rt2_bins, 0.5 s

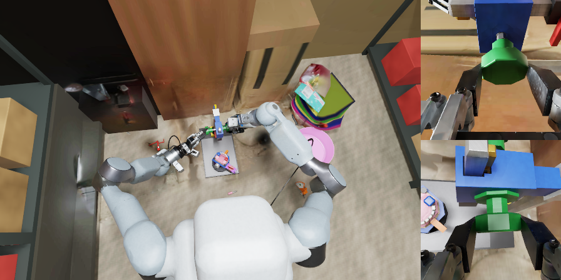R 540 -83 283, 20 51 -84, 97 4 25, 42. L 535 26 277, 55 -84 0, -1 -1 -100, 42. Camera 51 38 1493, 34 -2 -94, -11 -99 -1

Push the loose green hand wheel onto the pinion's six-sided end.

0 128 127 128 128 128 128 185 128 126 128 127 171 126 185
